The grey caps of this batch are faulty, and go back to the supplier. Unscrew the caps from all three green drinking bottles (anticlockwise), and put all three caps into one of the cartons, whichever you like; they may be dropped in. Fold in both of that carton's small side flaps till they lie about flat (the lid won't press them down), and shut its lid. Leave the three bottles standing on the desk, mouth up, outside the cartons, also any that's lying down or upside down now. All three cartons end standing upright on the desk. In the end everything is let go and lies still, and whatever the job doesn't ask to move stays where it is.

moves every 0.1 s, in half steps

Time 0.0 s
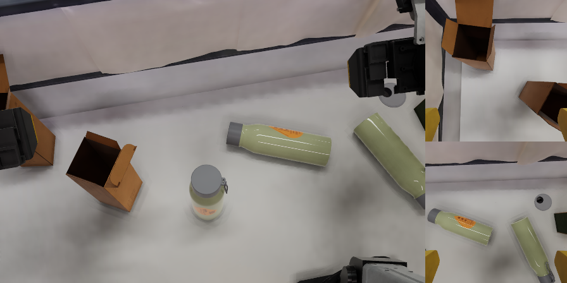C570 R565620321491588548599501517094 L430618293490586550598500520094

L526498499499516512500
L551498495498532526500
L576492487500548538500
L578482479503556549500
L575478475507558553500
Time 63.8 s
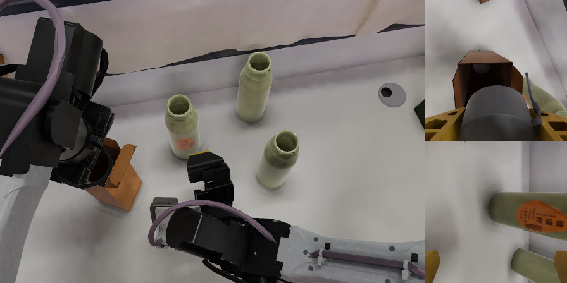C570 R495677294464563569498426567093 L458633294486596523532482593046

R426512477450498584500
R426510475448494583500
R429512469444488581500
R433514465442484577500
R442510460441478571500
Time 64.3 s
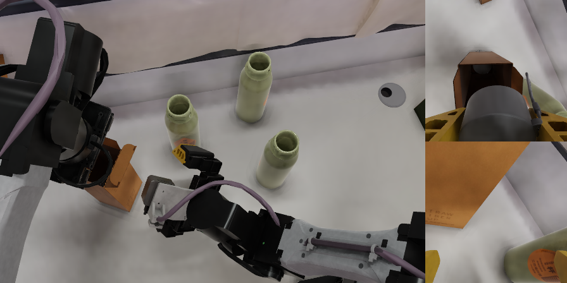C570 R481673295430544557537454581093 L458633294485596523531482593046

R450508457441474567500
R462506454446472557500
R471506451451470550500
R479508452456472536500
R484510456461472528500
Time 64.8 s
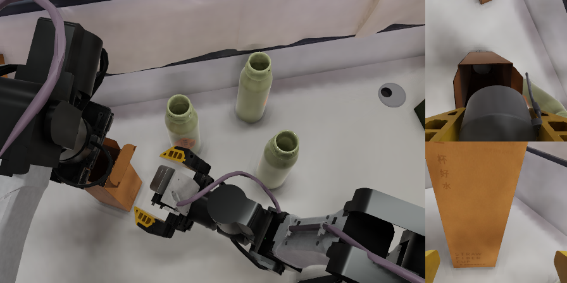C570 R475671292412525541540489591093 L458633294485596523531482593046

R490508463472478517500
R493510469479482508500
R495508473486486503500
R494506479490488503500
R496506482492488501500
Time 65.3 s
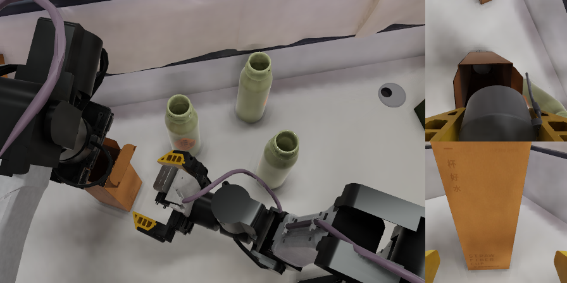C570 R475672290410523536537498593093 L458633294485596523531482593046

R496506482494488501500
R496506482494490501500
R496506482494490501500
R496506483494490501500
R496506483494490501500
R496506482494490501500
R496506483494490501500
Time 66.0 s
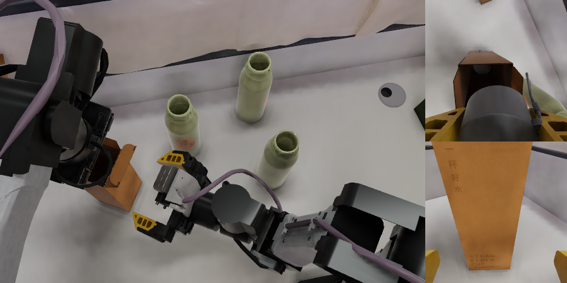C570 R474672290409523536536498593093 L458633294485596523531482593046

R496506482494490499500
R498506482494490499500
R498506484494490501500
R496504483494490501500
R496504483494490501500
R496504483494490501500
R496504483494490501500
R496504483494490501500
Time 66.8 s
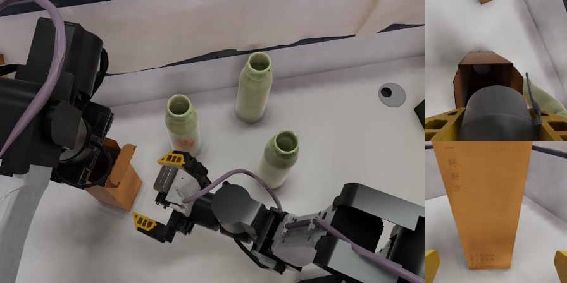C570 R474672290409523535536498593093 L458633294485596523531482593046

R496504483494490501500
R497504486494492499500
R499504490496494500500
R499504494
R500502496
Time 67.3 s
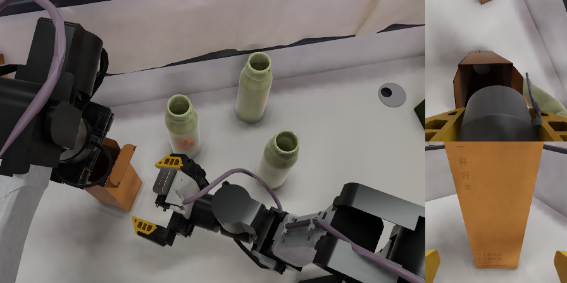C570 R474672288408523532533500595093 L458633294485596523531482593046

hold
hold
R473512505 L504508500502502498490
R445522511500498500500 L508514501504502498490
R445514513 L508510503506502499490
R442502517501498506500 L506502505506502499490
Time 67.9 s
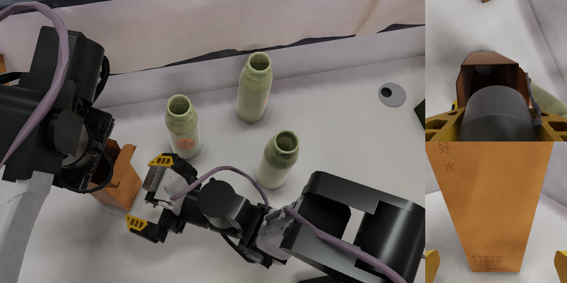C570 R469677290409526531533501595093 L458635293485596523531483593046

R440500514503498506500 L506498505
R451500509 L505498507
R459498506 L505498507
R461494506504500504500 L505498507
R466494503504500504491 L505498507504500498540
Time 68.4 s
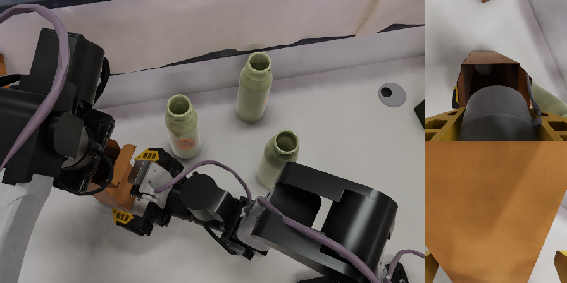C570 R463680293408526531532501595092 L458635293485596523532482593050

R474490499502500504491 L505496509504500498540
R480486496502500504495 L505496509504500498540
R482484498 L505496509504502498512
R484486498 L505498509504502498506
R484486498 L505496509
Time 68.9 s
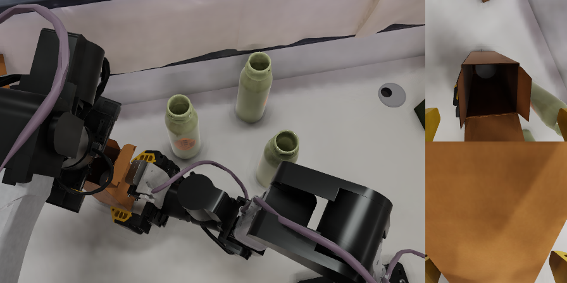C570 R462680293408526531532501595085 L458635293485596523531482593093

R484488498 L505496507
R484486498 L505498507
R484486498504500504489 L505498507
R484486498504500504489 L505496507
R484486498504500504495 L505496507
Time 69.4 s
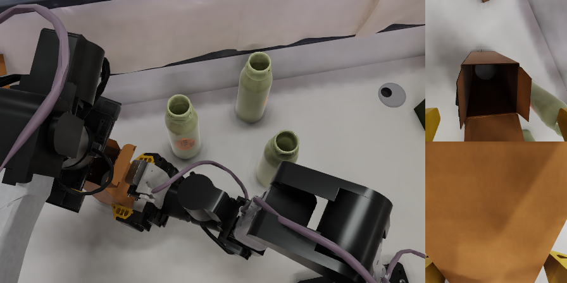C570 R462680293408526531532501595075 L458635293485596523531482593093

R484486498 L505496507
R484488498 L505496507
R488490499 L505496507
R492496501502500502492 L505498507
R496496502502502500492 L504498504
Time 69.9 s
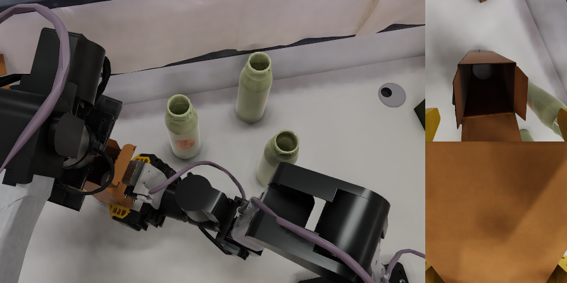C570 R460679292408524530532501595070 L459635293486596524532481593093

R496496502
R496496502
R496496500
R496496500
R496496500502500500494 L496512500488500503500
R496496502500500500494 L492522499479500506500
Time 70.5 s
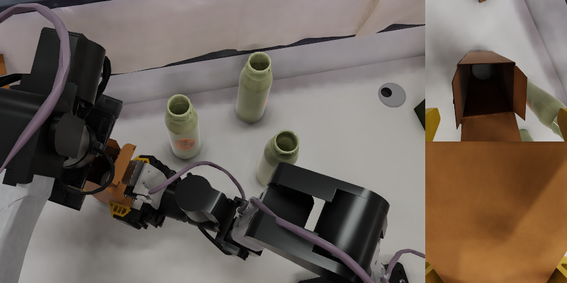C570 R460679293408524531532501595066 L459635293486596525532481593093

R496496500 L490528499473500507500
R496496500 L491526505477500508500
R496496502 L493518505483500506500
R496496502500500500507 L493514505487498505500
R496496500 L492516503487498507500
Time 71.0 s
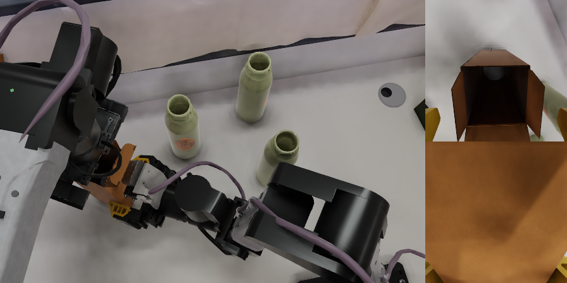C570 R460679293408524531532501595066 L459640293483598511532495594093

R496494500 L492516503487498507500
R496496502 L492516501487498507500
R496496500 L492512501491498505500
R496496500 L492508501493498505500
R496496500 L492506501493498505500
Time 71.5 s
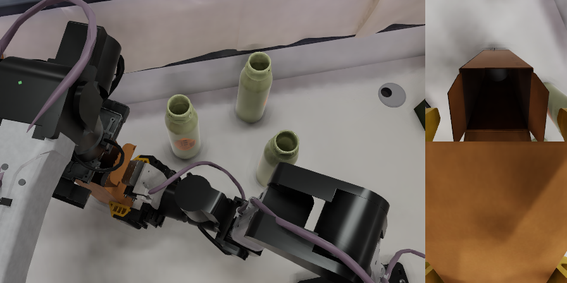C570 R460679293408524531532501595066 L458642293483598508532498595093

R496496500 L492506501493498505500
R496496500 L492506501493498505500
R496496500 L492506501493498505500
R498496500 L492506501493498505500
R498496500 L494504503
R498496500 L496498504
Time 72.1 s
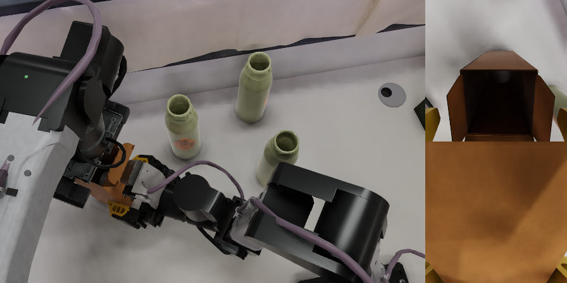C570 R460679293408524531532501595066 L458643293480598505532502595093

R500496500 L498496502
R500496500 L498496502
R500496500
R500496500
R500496500
R500496500
R500496500
R500496500
R500496500
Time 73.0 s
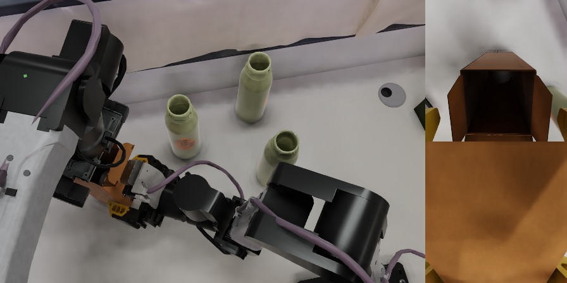C570 R460679293408524531532501595066 L458642293480598505532501595093

hold
R500496500
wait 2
R500496500
hold
R500496500
R500496500 L498504504500500498487
L495506506502500498487
L495508506502500498479
L494510503500500498485
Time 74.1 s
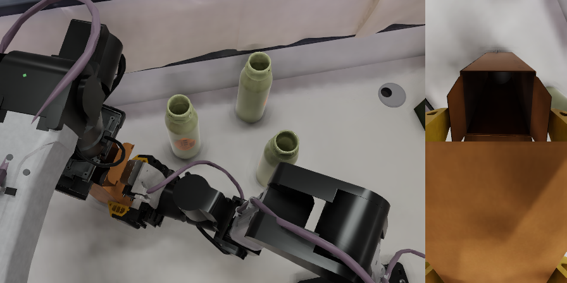C570 R460679293408524531532501595066 L457643293480598505532501595074

L496508504500500498465
L496510502498500498471
L498508500498502498486
L498508500
L498510500
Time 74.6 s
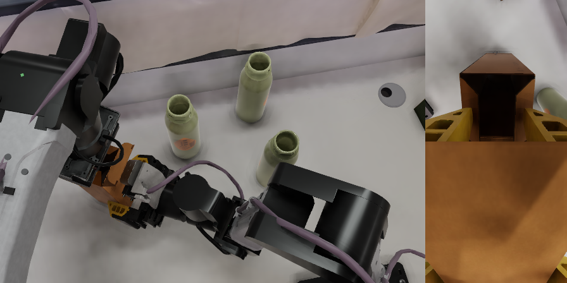C570 R460679293408524531532501595066 L457643294480598506531501595039

L500510500
L498514498498502498479
L498520496498502498479
L499526494498502498490
L499526492
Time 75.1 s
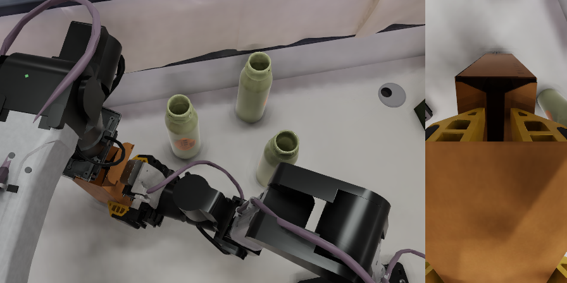C570 R460679293408524531532501595066 L457645294480598505531501595019

L499522492
L499520492
L499520492
L499524492
L499528492
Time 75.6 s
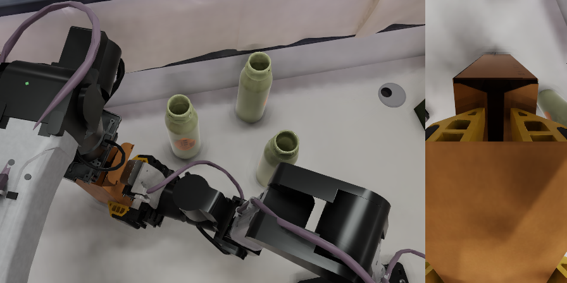C570 R460679293408525531532501595066 L457645294480598508531499595019

L499528492494502499500
L499526492492502499500
L499526492492502499500
L499526492492502499500
L499526492492502499500
L499526492492502499500
L499526492492502499500
L499528492492502499500
L503506490494506501500
L507484491496510504500
L520448502512514503481
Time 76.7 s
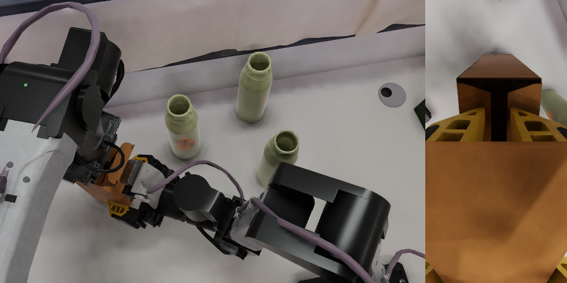C570 R460678293408523531532501595065 L457644293480598508532499595012

L532416517532516503481
R502508498 L557412510541514496500
R502508498 L572418487539512490500
R502508498 L586458462528506481500
R502508498 L591494449518500476500
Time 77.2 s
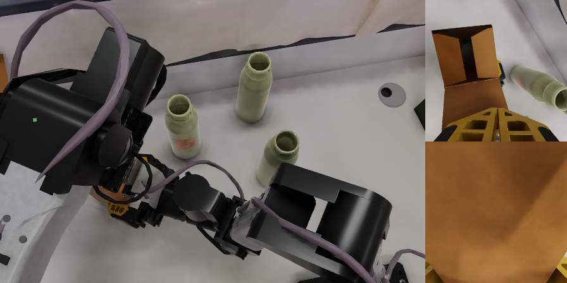C570 R460678293408523531532501595065 L472631292486594530543478588000

R502508498 L570540444504492480500
R502508498 L551570451494486483500
R502508498 L526572460491484489500
R502508500 L513562467491486493500
R500504500 L502536478494490495500
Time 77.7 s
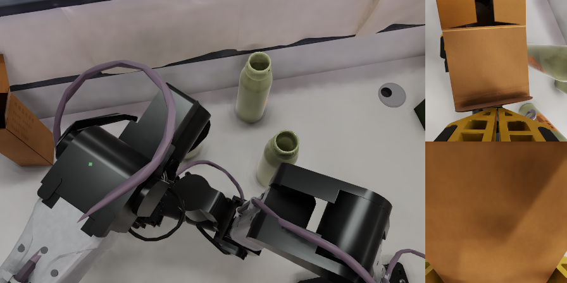C570 R460678293408524531532501595065 L480642285491596527537478590000

R500504500 L497518486498494498500
R500504500 L497508492
R500504500 L497506492
R500504500 L478504498
R500504500 L459504506500498498500
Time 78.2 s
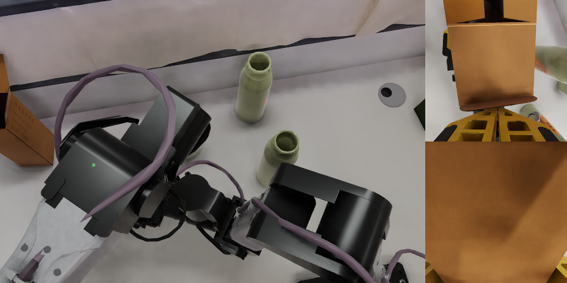C570 R460679293408524531532501595066 L480643285492596526534478592000

R500504500 L449488509502500498500
L441474510
R502504500 L436472514504504502500
R502506500 L432472520506504505500
R504510498 L428494519505504507500
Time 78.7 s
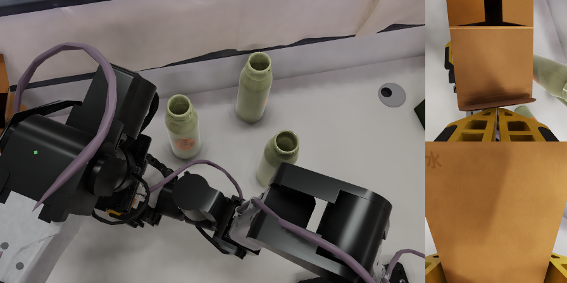C570 R459677293408522531532500595066 L473639288497597525531477592000

R506512499 L430510519503506508500
R506516497 L430520517503506510500
R508516497 L430528513501506510500
R508520497 L435536510501506510500
R508520497497500494500 L441540506501506508500
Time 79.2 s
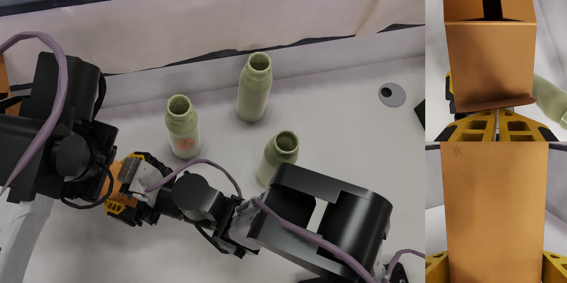C570 R459676293407520531532500595066 L461642292497596526531476592000

R510522497497500494500 L452550501501506508500
R511524495497500494500 L460560496499506508500
R511524495497500494500 L469562491497504508500
R510526497497500494500 L479554488497502508500
R510526497497500494500 L485530490499502506500
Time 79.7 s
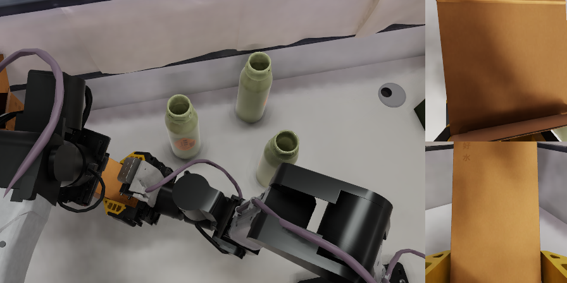C570 R459676293407520531532500595066 L457652292497597526533477592000

R508526497497500492500 L487516493
R508526497497500492500 L486508495
R508524497497500494500 L486508495
R508524497497500494500 L486508495
R508526497497500492500 L486508495
R508526497497500492529 L488472501504500504500
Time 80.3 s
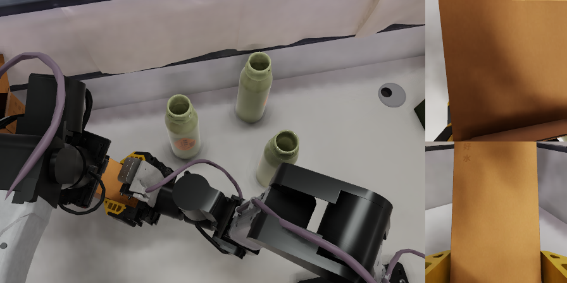C570 R459676293407520531532500595072 L456653292496597526533477592000

R508524497497500494529 L489434505506500505500
R508522497497500494515 L499400506510500503540
R506520497497500494500 L505388507512502501540
R506518499 L508406501510500499540
R504518498 L510420503510500499540
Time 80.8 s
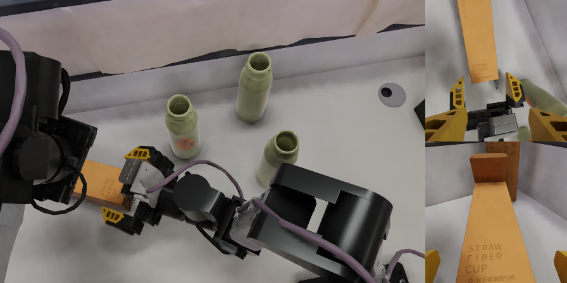C570 R459677293407521531532500595093 L454636291492595529533475591048

R531508493498500496500 L510452505506502499540
R555498487500502496500 L510478505502502498527
R568486482 L512494503500502496512
R564470482502500500500 L512496503
R554472485 L512496503
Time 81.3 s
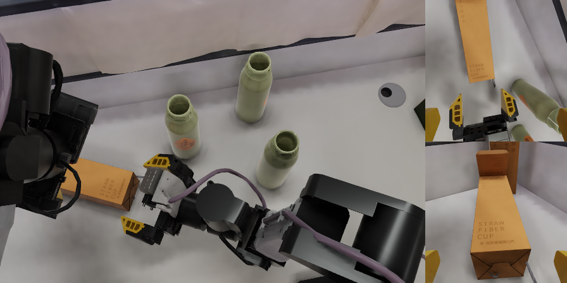C570 R469674288408523531532501595093 L453631291491594532532472590093

R545478490 L512496503
R527492495 L514494503
R514502499 L514496503
R508510503 L512494503
R508512503 L512494503
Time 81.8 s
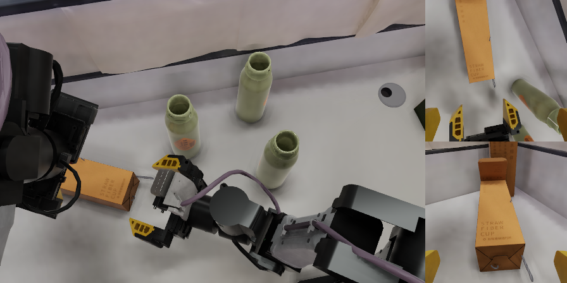C570 R473671287408522532532500595093 L453631291491594532532472590093

R508512503 L512494503
R508512503 L514494503
R508512503 L514496503
R508510503 L512496501
R508510503 L512496501
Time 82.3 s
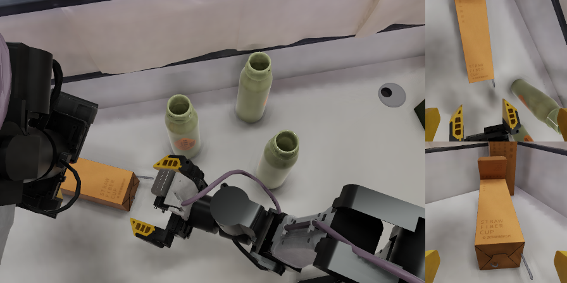C570 R473671287408523532533501595093 L453631291491594532532472590093

R506508503 L512496501
R504506502 L512496501
R504506502 L512496501
R504506502 L512498501
R504506502 L508500501
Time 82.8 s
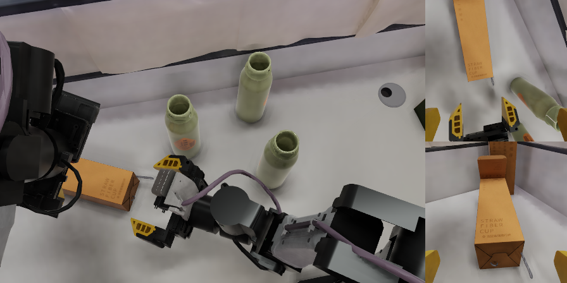C570 R473672287408523532532501595093 L454630291492594532533472590093

R504506502 L506500501
R504506500 L504500500
R502504500
hold
hold
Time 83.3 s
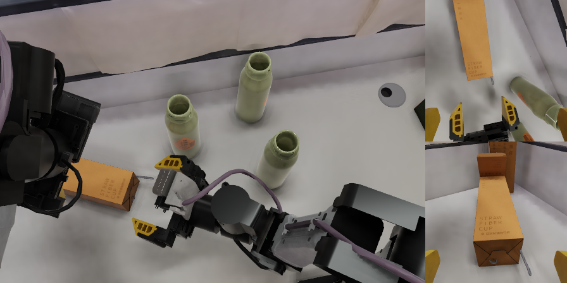C570 R474672287408524531532500595093 L454630291493594532533472590093

hold
hold
hold
hold
hold
R483498506497498494500
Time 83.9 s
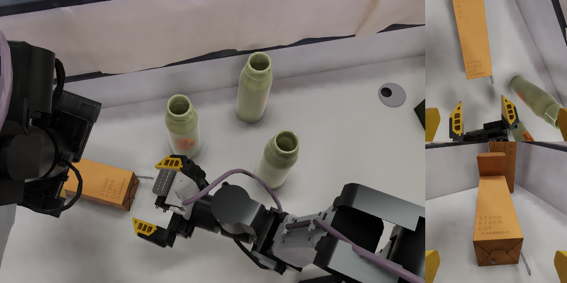C570 R474672287408524531532500595093 L455630291493594532533471590093

R467496513493496485500
R456486516492494479500
R452472517494494477500
R458472514495494471500
R460474514495496467500
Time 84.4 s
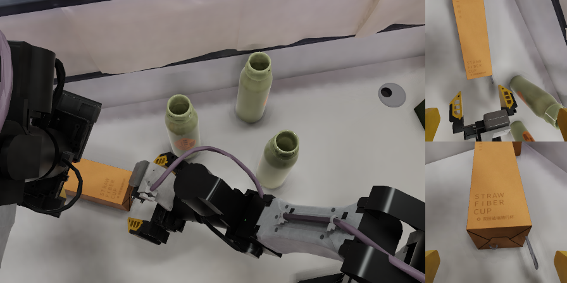C570 R470680289420555523530503595093 L455630291493594532533472590093

R458480514495494463500
R454488516494494459500
R450502519494494457500
R450524519492494453500
R440544518499496470500
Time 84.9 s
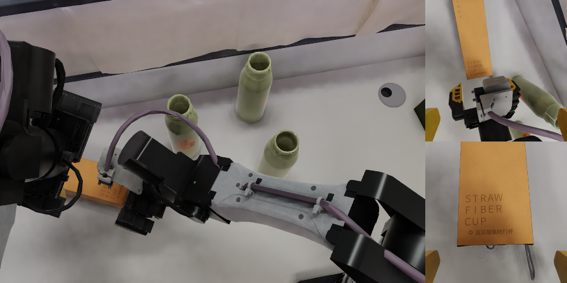C570 R465681292443581513527504596093 L455630291493594532533472590093

R428552519505498488500
R441554512504498496500
R455552508
R468530503
R474514501
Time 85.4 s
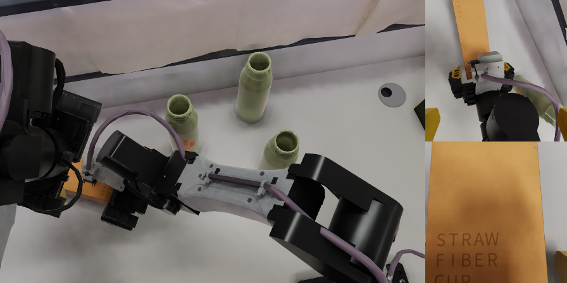C570 R459689294445583513527503596093 L455630291493594532533472590093

R478506500
R478506500
R478506498504500500483
R478506498504500500483
R478506498504500500491
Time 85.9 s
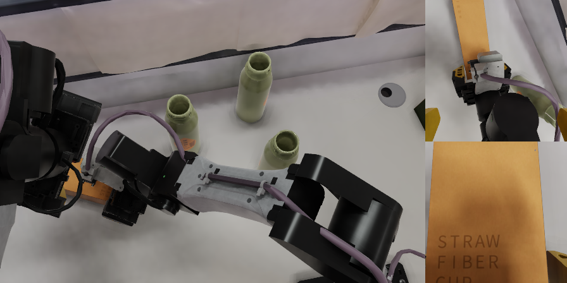C570 R458689294445583513527503596077 L455630291493594532533472590093

R480506500
R480506500
R486508499
R488508499502500500483
R488508499502500500483
